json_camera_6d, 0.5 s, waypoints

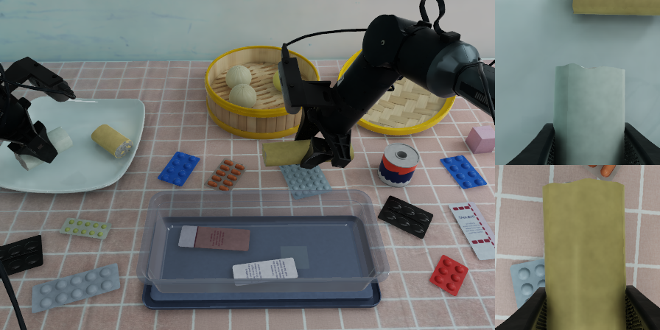R 92 -24 656, -38 54 75, -11 -83 54, 40. L -326 -29 656, 23 47 85, 76 47 -46, 34. Camera 526, 0 -69 -73
{"right": {"position": [0.092, -0.024, 0.656], "rotation": [-0.918, -0.124, -0.377, -0.109, -0.834, 0.541], "gripper": 0.040}, "left": {"position": [-0.326, -0.029, 0.656], "rotation": [0.612, -0.751, 0.248, 0.758, 0.466, -0.457], "gripper": 0.034}}

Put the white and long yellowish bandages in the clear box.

{"right": {"position": [-0.002, 0.015, 0.557], "rotation": [-0.932, -0.185, -0.313, -0.032, -0.817, 0.576], "gripper": 0.000}, "left": {"position": [-0.313, -0.031, 0.642], "rotation": [0.623, -0.744, 0.240, 0.748, 0.479, -0.459], "gripper": 0.000}}
